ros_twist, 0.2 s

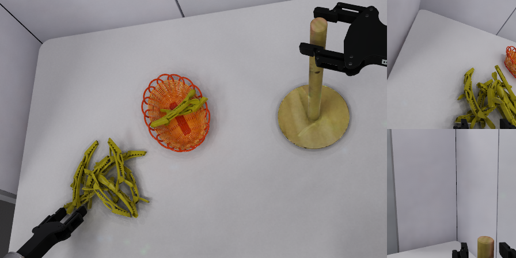R 465 -47 321, 39 92 -9, 92 -39 0, 49. L 276 431 41, 72 -27 -64, -2 -93 37, 53. Camera 144 -12 863, 33 22 -92, 2 -97 -22

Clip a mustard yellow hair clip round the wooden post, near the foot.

right_twist: {linear: {x: 0.003, y: 0.005, z: -0.002}, angular: {x: -0.01, y: 0.00, z: -0.02}}
right_gripper: {position: 0.005}
left_twist: {linear: {x: 0.006, y: -0.007, z: -0.007}, angular: {x: -0.04, y: 0.00, z: 0.00}}
left_gripper: {position: 0.012}
